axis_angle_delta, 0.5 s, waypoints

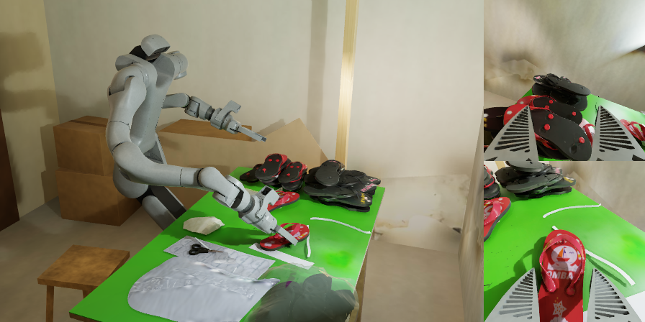R 586 -200 30, 37 60 -71, 85 -52 0, 98. L 355 264 222, 93 1 -36, 13 -94 31, 119. Camera 965 -1667 859, -32 88 -34, 94 34 0

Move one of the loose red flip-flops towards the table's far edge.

right position: -0.2 0.1 -0.5; rotation: 0.14 0.87 0.47 0.2; gripper: 9.7
